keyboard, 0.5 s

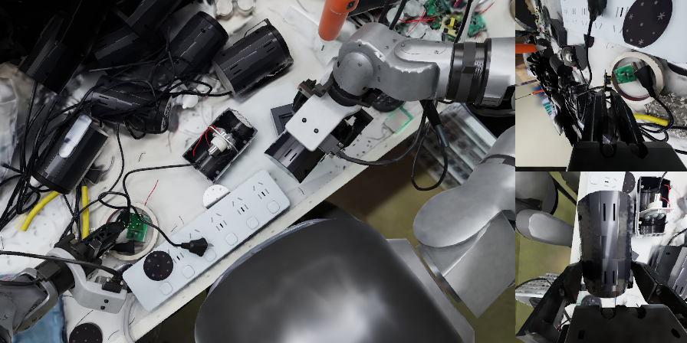R 87 654 170, -23 94 -25, -74 0 67, 68. L -211 690 24, 48 68 56, -45 74 -51, 7. Camera 761, 0 99 16, 100 0 0

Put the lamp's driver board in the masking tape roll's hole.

R> x41 L> a5 f3 s4 x7
